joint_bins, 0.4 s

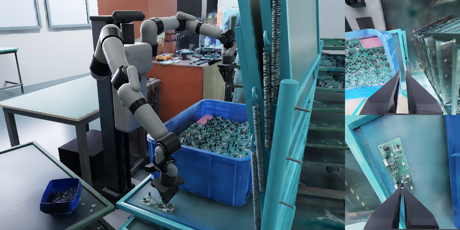R joints -58 26 -81 -31 -65 -61 -13, 412 -298 33, -16 5 -98, 24 97 1, 5. L joints -79 89 -74 -98 -107 -74 19, 278 460 313, 1 4 -100, 6 100 4, 14. Camera 916 -975 666, -54 77 -34, 82 57 0

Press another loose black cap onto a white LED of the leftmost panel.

130 126 131 131 123 128 130 1 128 128 128 128 128 128 128 38
